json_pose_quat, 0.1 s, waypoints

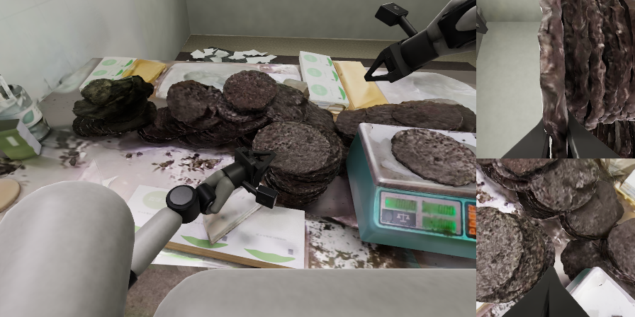R 575 -244 370, 52 37 -77, 58 -81 0, 0. L 476 -24 207, 58 -81 -1, -1 1 -100, 9. Base. Camera 62 60 628, 70 0 -72, 0 -100 0
{"right": {"position": [0.575, -0.244, 0.370], "rotation": [0.105, -0.896, -0.286, -0.324], "gripper": 0.000}, "left": {"position": [0.476, -0.024, 0.207], "rotation": [0.213, -0.217, 0.678, -0.669], "gripper": 0.009}, "base": [0.000, 0.000, 0.000]}

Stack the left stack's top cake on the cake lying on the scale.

{"right": {"rotation": [0.111, -0.895, -0.288, -0.322]}, "left": {"position": [0.473, -0.029, 0.237], "rotation": [0.213, -0.211, 0.677, -0.672], "gripper": 0.008}}
